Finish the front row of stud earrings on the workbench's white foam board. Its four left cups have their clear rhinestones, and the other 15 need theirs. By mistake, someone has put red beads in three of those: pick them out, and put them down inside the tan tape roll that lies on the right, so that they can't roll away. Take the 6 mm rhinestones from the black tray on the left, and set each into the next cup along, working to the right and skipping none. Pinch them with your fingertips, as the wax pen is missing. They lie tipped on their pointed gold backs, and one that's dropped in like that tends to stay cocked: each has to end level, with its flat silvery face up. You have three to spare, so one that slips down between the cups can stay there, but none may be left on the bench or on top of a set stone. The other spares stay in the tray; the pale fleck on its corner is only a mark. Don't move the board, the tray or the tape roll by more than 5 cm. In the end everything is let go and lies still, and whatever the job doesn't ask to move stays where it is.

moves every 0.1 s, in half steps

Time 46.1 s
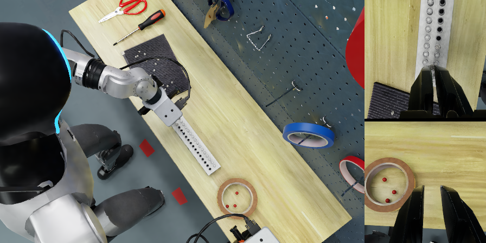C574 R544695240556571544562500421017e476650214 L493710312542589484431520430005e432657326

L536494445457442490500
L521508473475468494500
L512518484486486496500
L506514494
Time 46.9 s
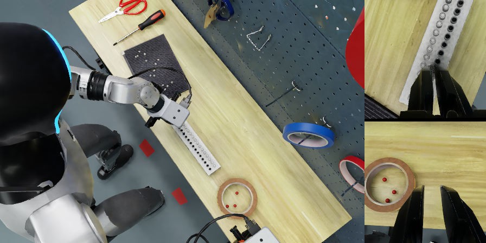C574 R544695240556571544562500421017e476650214 L497713309548586481447511416005e433661319

L505494484
L505494489
L504494493
L502498497
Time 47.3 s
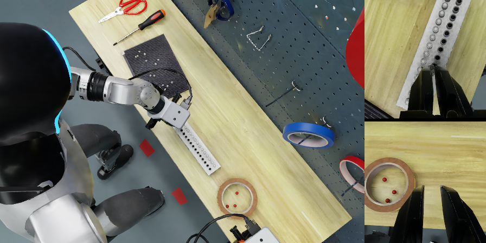C574 R544695240556571544562500421017e476650214 L497713307549585480447510416005e433661318

hold
hold
hold
hold
L498506499
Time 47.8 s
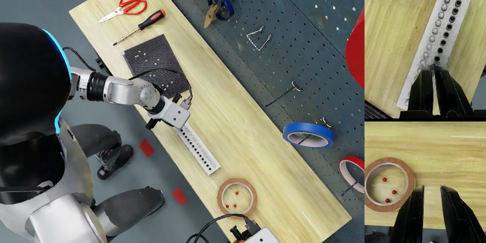C574 R544695240556571544562500421017e476650214 L497712307549585479447510416005e433661318

L498512499
L498516499
L498512499
L500506500
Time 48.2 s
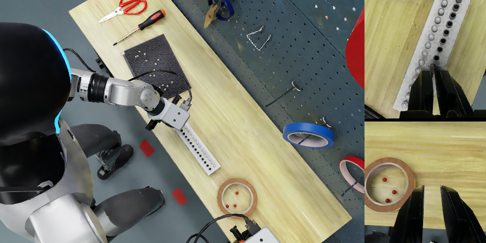C574 R544695240556571544562500421017e476650214 L497714307549585480447510416005e433661318

hold
hold
hold
hold
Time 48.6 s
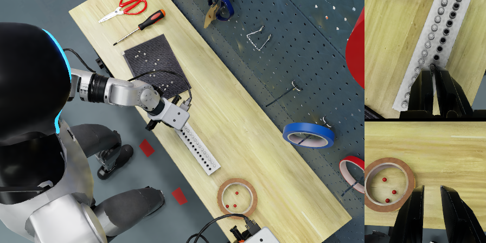C574 R544695240556571544562500421017e477650214 L497715307549585480447510416005e433661318

L501500498502502501514
L501500498502502501506
hold
hold
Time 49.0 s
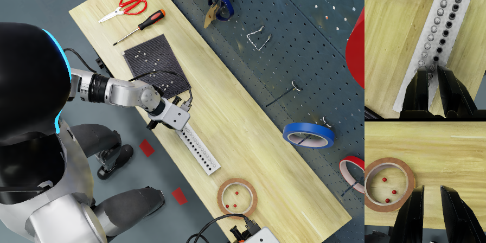C574 R544695240556571544562500421017e477650214 L497715307549585480447510416011e433661318

hold
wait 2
L500486500
L500472500
L491464525516514501500
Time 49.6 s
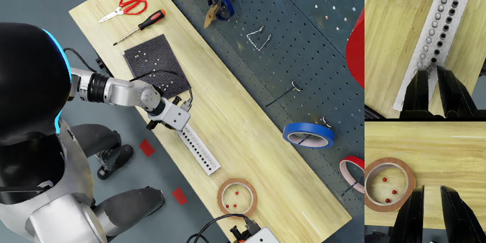C574 R544695240556571544562500421017e477650214 L497712306548585479446510417011e433660319

L481468557532526506500
L466480597555548513500
L457492619567562520500
L449500633573572531500
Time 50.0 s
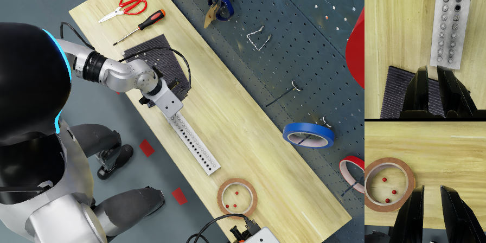C574 R544695240556571544562500421017e477650214 L491708325536593496423528443011e433652331

L448504630570576539500
L447506632563578546500
L442506640562578552500
L448524618548566548500
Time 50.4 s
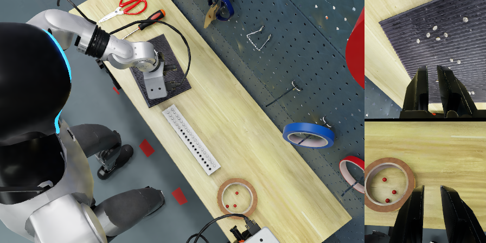C574 R544695240556571544562500421017e477650214 L483709347516597520402517495011e436642339

L455540604538552542500
L471542567522528525500
L483534539512510512500
L495516520
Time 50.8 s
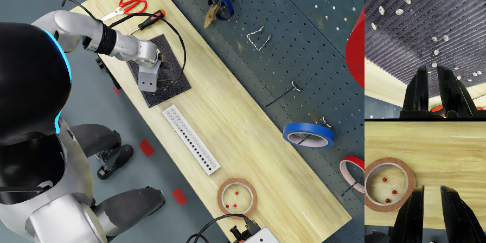C574 R544695240556571544562500421017e477650214 L479715355507596529401502514011e439642338

L496504518
L498496515
L499496513
L499496513
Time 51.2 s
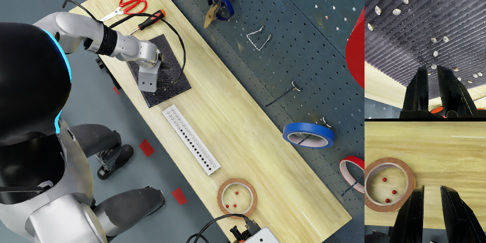C574 R544695240556571543562500421017e477650214 L479716356506596529401502514011e440643337

L499496513
L500496512
L499496509
L500498504
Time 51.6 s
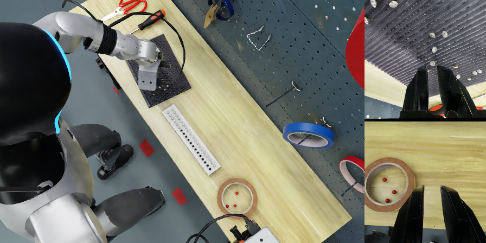C574 R544695240556571543562500421017e477650214 L479716357506595530401502513011e440643337

hold
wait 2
L500506500
L498512499
L498516499
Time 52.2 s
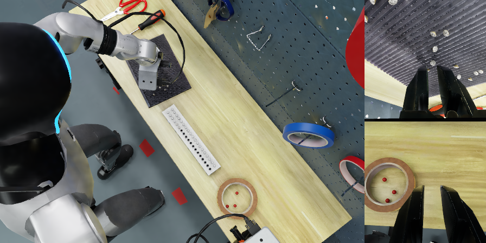C574 R544695240556571543562500421017e477650214 L479717357506595530401503513011e440643337

L499512497
L499506497
L498504496
L498502496
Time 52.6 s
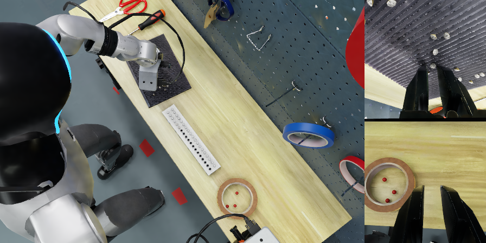C574 R544695240556571543562500421017e477650214 L479718357507595530401503513011e440644337

L499502497
L500502496
hold
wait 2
L500500500500502500495
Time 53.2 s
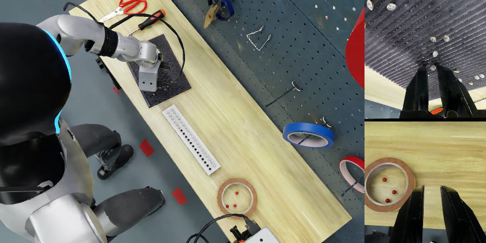C574 R544695240556571543562500421017e477650214 L479718357506595530401502513009e440644336

L500500500500502500495
L500500500500500500495
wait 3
L500500500500500500507
L500486500
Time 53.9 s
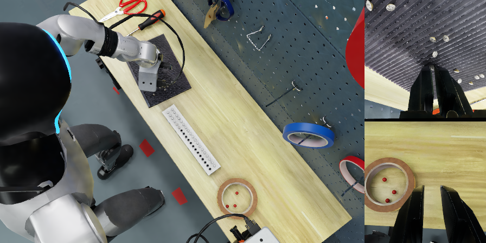C574 R544695240556571543562500421017e476650214 L479718357506595530401502514005e440643337

L500472500
L512452472492484490500
L526442443482466480500
L541458399466440467500
